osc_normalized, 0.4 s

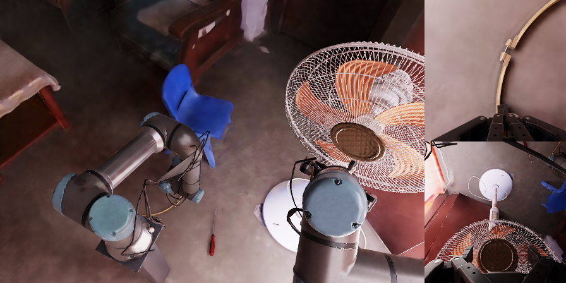R 238 -185 1074, 62 -14 -77, 22 97 0, 88. L 469 404 18, -1 0 -100, -17 99 0, 3. Camera -142 -61 1676, 49 23 -84, 42 -91 0

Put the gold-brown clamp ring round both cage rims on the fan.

[0.000, 0.000, 0.000, 0.000, 0.000, 0.000, -1.00, 0.004, -0.023, 0.005, 0.000, 0.000, 0.000, 1.00]
